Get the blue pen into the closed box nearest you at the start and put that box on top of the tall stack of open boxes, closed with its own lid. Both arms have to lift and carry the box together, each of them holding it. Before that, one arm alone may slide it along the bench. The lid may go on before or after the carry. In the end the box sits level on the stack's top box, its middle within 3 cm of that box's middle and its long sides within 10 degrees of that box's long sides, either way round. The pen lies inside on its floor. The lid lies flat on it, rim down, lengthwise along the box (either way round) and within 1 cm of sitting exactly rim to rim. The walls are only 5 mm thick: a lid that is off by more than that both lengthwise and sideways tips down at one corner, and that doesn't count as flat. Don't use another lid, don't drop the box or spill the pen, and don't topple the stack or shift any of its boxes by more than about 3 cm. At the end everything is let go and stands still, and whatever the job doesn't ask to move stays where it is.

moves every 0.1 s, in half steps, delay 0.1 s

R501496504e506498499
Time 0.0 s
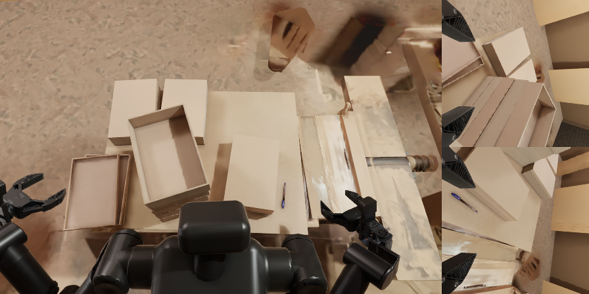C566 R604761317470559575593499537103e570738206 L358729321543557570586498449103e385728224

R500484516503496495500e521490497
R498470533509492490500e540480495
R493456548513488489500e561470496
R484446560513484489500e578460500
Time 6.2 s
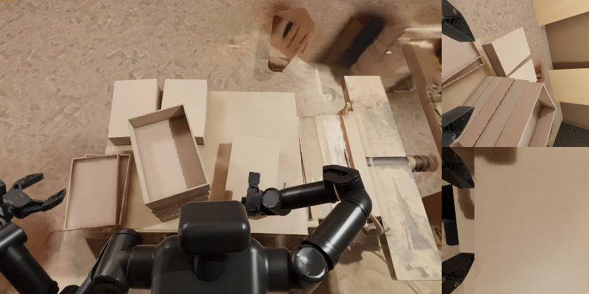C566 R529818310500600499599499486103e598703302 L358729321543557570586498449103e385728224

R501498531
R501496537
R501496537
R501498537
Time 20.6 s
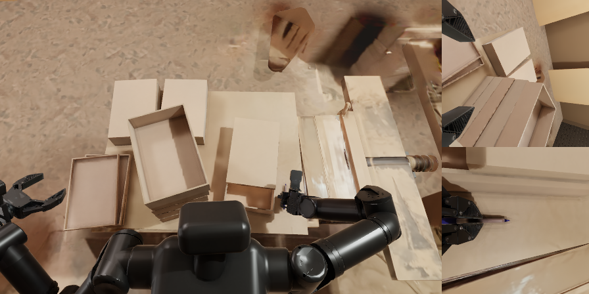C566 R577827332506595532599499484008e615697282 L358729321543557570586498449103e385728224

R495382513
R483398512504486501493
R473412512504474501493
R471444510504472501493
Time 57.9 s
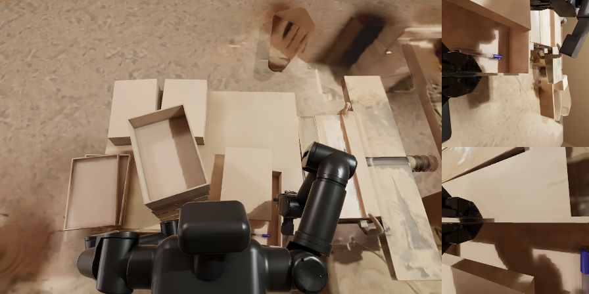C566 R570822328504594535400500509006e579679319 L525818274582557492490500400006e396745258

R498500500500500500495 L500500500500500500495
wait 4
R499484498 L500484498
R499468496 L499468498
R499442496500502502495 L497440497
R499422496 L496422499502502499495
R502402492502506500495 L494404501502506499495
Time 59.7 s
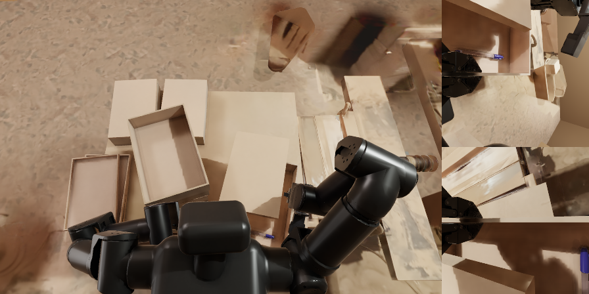C566 R573770318509595530403501526006e580625290 L519765274579557476473497404006e390737271

R508386520506514499495 L490392543507514497495
R506386528508514500495e490440360 L490394551507512497495
R505388532508514500495e497460366 L489394555507512497495
R501390539508512502495 L488396561507512497495
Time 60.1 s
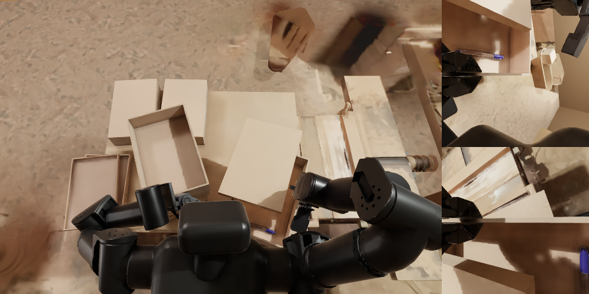C566 R574752319513595528406502535006e576612268 L517747280576557469464497407006e395736282

R500392545508512500495 L486396567507512497495e524452590
R496396552508512500495 L483400570507510497495e509436584
R491400555508510500495e510502451 L481404574507508497495
R483404564506508499495e521506474 L476408576505506497495
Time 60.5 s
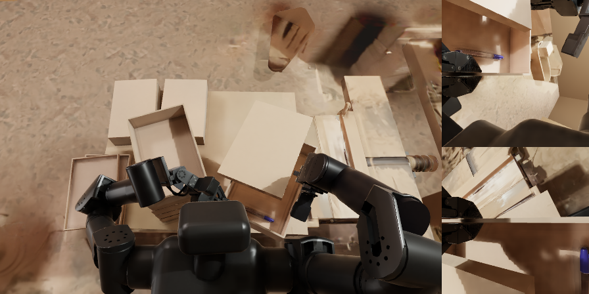C566 R573733325515595528410501543006e573608253 L513728291573557462456497410006e399728298

R473408572506504501495 L471412578505504497495
R458420581506498501495 L464422576505498497495
R448432580504496501495 L455432568504494499495e464440514
R457456560504494501495e510506535 L465456543504494499495e467456502
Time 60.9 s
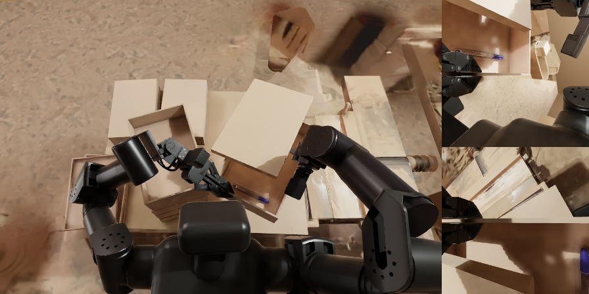C566 R567717337516594529411501545006e574609252 L506712305573556461454498411006e398717305

R470476538504494501495e524510522 L478476524504494499495
R476488523 L485486513502494499495
R478486526502496500495 L485486513
R478486526 L485486513502496499495
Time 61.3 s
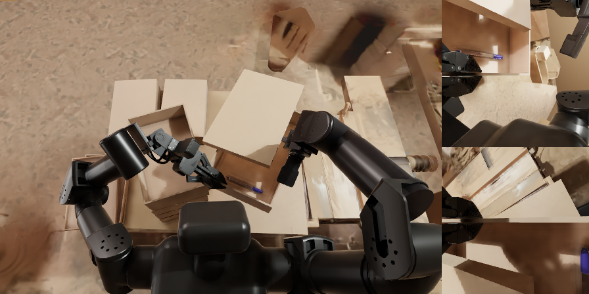C566 R561712344515594530409501542006e575610258 L501708309574557464457499410006e393712305

R478486524502496500495e508506518 L485486513502496499495
R481488520e515508516 L487488511502496499495
R477490519501496502495 L486490507502494500495
R475490521501494502495 L484490507500494500495e478486489
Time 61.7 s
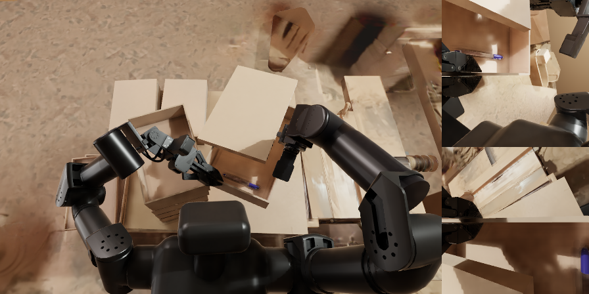C566 R557711348514594531408501539006e576610262 L498706311575557467460499408006e391711304

R475490521501494502495 L484492508502494499495e475486486
R472490522501494502495 L482492508502494499495
R473490520502494500495 L482492506502494499495
R475490521502496500495 L484492507502492499495
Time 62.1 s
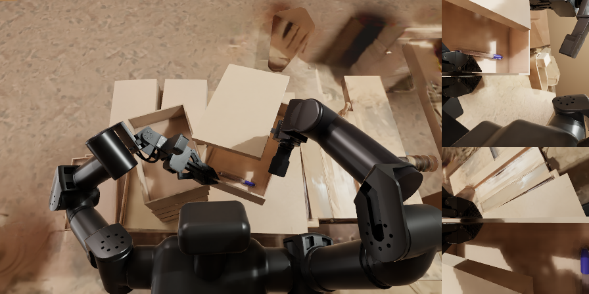C566 R552710352512594532406501534006e575611266 L495705312577556470464499407006e387709301

R482492514e509506514 L490494506
R482494514500496502495e512508517 L488496505502496500495
R475494517501494502495 L485496503502494500495e479486485
R471492518501494502495 L483496502502492500495e474486479
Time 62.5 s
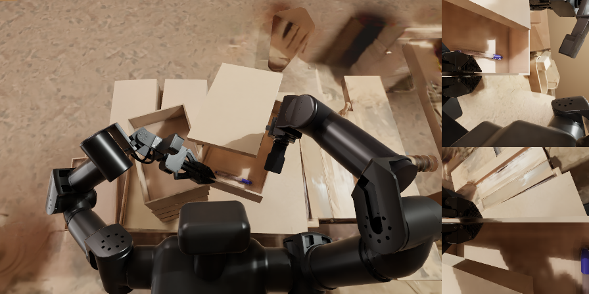C566 R548709353512594532405501532006e575611269 L493705312578556472467499406006e385709299

R471492520502494500495 L483496504502492499495
R471492520502494500495 L483496504502492499495
R474494516501494502495e504508519 L485496505502494499495
R474494516501494502495e508510520 L485496505502494500495
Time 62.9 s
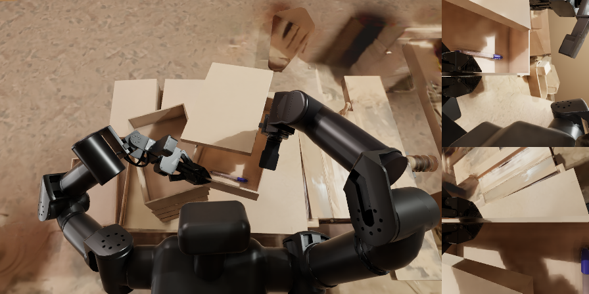C566 R543709356510594532404501527006e572612272 L489704312579556476472499404006e381708295

R472494516501494502495 L484496500502492500495
R470494515502494500495 L484498500502492499495e474486471
R470494515502494500495 L483498502502492499495e472484469
R470494515500494502495 L483498502502492500495
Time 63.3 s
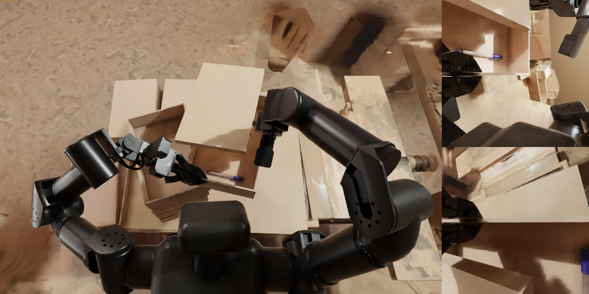C566 R537709359509594533402501522006e572613276 L486704312580556480477499403006e377707291

R474494514500494502495e506510520 L485498503502492500495
R472496514501494502495e508512520 L485500501502492500495
R470496513501494502495 L484500500502492500494
R468494513501494502495 L482500500502492500494
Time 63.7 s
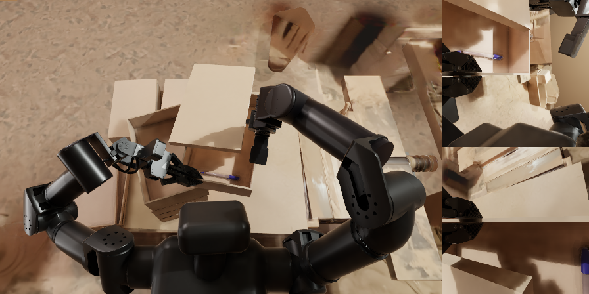C566 R531709361507594533401501517006e571615280 L483704312581557484482499402006e374705286

R470494513502494500495 L484500500502492499494e477488466
R470494513502494500495 L484500500502492499494e478486464
R472496514501494502495e506512520 L483500502502494500494
R473496512501494502495e509514521 L485500501502494500494
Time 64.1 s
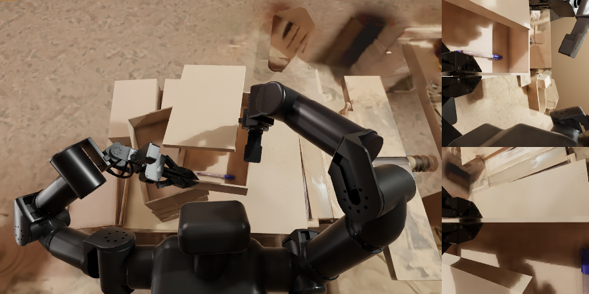C566 R526709363505594534401501512006e569615283 L479705311582556489487499401006e370704280

R471496510500494502495 L486500499502492500494
R469496511501494502495 L484500498502492500494
R469496511501494502495 L484500500502492500494
R469496511502494500495 L484500498500492500494
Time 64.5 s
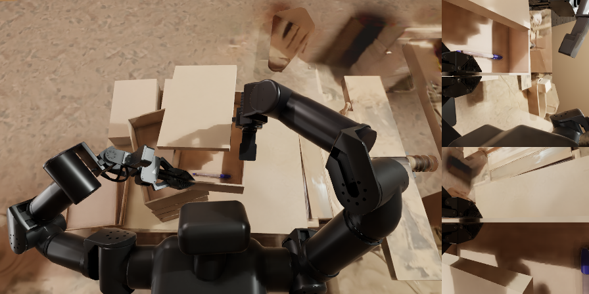C566 R520710364503594534400501507006e569618287 L476705310582557493491499400006e369705275

R471496512502494500495e501514521 L485500501500494500494
R471496510501494502495e507516522 L485502501502494499494
R470498507500494502495 L484500498502494499495e495506470
R469496509500494502495 L484500496500492498494e492502471
